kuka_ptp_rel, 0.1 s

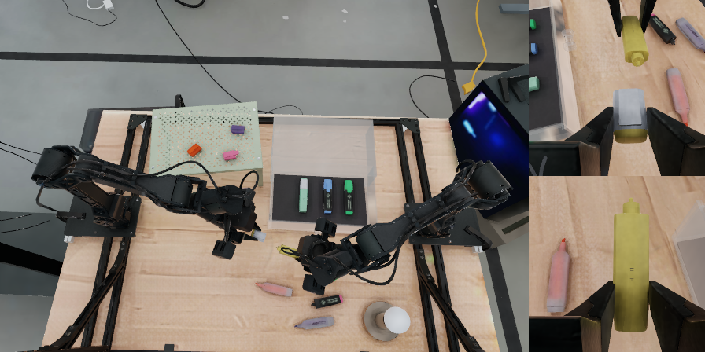R joints 28 94 61 -25 25 33, -115 -77 123, 16 61 -77, 97 -24 1, 23. L joints -7 88 59 -16 8 7, -71 42 161, -20 -68 -71, -96 28 1, 22. Camera -292 5 1032, 40 2 -91, 3 -100 -1

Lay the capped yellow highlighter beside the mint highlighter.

R: PTP_REL {A1 0.03, A2 -0.17, A3 0.11, A4 -0.63, A5 0.30, A6 0.50}
R: GRIP(0.0)
L: PTP_REL {A1 0.02, A2 0.30, A3 0.08, A4 0.22, A5 0.01, A6 0.00}
L: GRIP(0.0)
